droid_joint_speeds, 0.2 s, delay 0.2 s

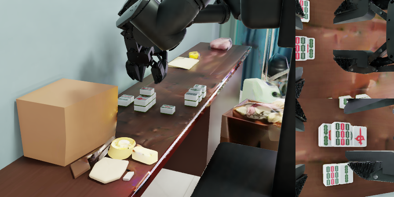R joints -23 -36 45 -107 16 40 66, 379 -79 72, -1 48 -88, 100 2 0, 54. L joints -38 33 -64 -116 3 62 -48, 353 -9 98, 2 -48 -88, -100 -3 -1, 62. Camera -135 1104 478, 38 -86 -35, -92 -40 0

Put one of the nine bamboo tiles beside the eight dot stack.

[-0.15, 0.11, 0.03, 0.22, 0.00, -0.07, 0.04, 0.35, 0.06, -0.03, -0.04, 0.19, -0.03, -0.19, 0.07, 0.28]
